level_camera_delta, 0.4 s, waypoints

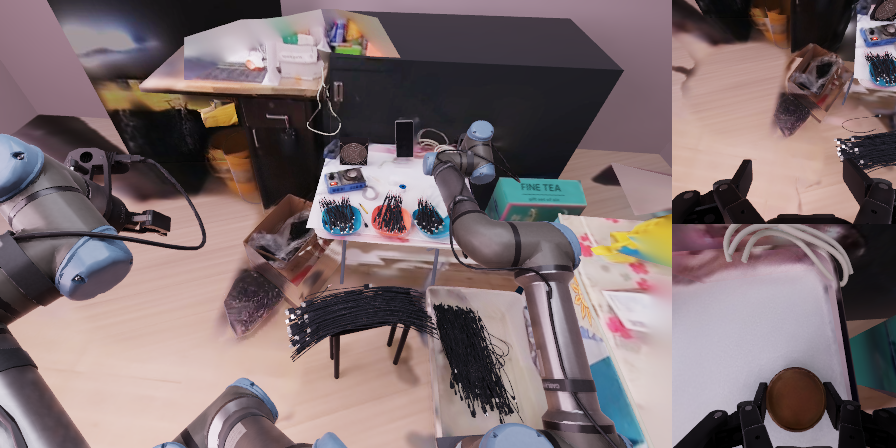R 479 895 1076, 6 92 38, 99 0 -17, 57. L -374 495 434, -5 87 49, 100 1 7, 88. Camera 921, 0 74 68, 100 0 0

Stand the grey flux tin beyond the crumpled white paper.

R500502499500500500460
